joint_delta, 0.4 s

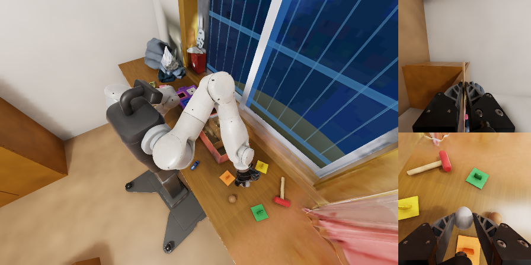R joints 31 -99 -128 -126 -106 12 8, 242 -449 88, 3 -41 -91, -100 -5 0, 35. L joints 22 -95 113 -104 -1 38 -63, 158 540 27, 23 96 -14, 3 13 99, 3. Camera -110 -435 913, 41 40 -82, 70 -71 0

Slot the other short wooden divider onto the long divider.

R500500500500500500500465 L416481513379511537520497
